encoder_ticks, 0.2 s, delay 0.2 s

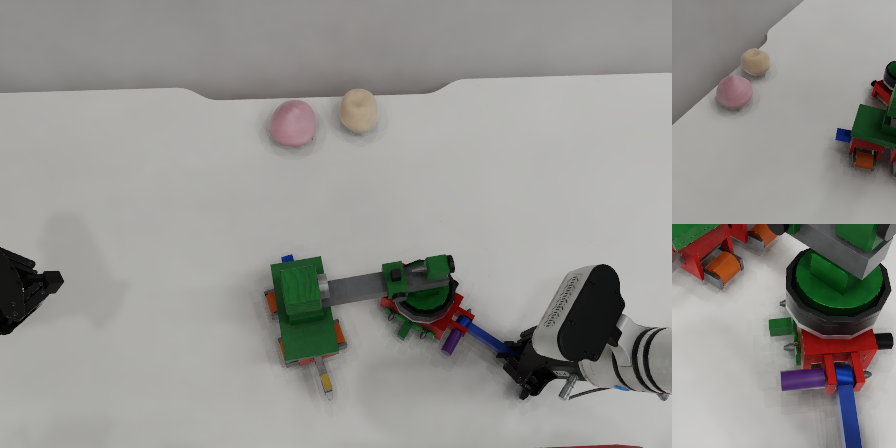R joints 24 81 -155 -82 64 19 -14, 302 -178 21, 29 40 -87, 82 -58 0, 10. L joints -11 -64 113 70 57 59 -94, 348 299 190, 32 -59 -74, -88 -48 0, 0. Camera 95 37 796, 45 -2 -90, -5 -100 0
2324,2966,288,1113,2771,2268,1892,10,1921,1322,3338,2839,2692,2724,974,0

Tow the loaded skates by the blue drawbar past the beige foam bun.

2324,2965,287,1114,2777,2266,1890,22,1921,1322,3338,2839,2692,2724,974,0
